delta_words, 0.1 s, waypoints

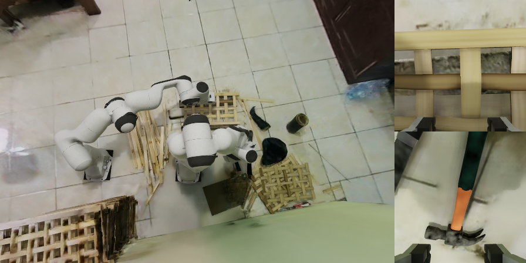R 247 1434 260, -13 95 29, -88 2 -47, 46. L 21 1447 583, -3 100 4, 100 3 1, 45. Camera 1538, 0 97 26, 100 0 0

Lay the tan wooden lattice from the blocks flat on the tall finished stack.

R right 3 down 23 near 6 tipnear 1 cw 5 tipleft 1 open 1 L right 11 down 14 away 5 tipaway 1 tipright 2 open 1
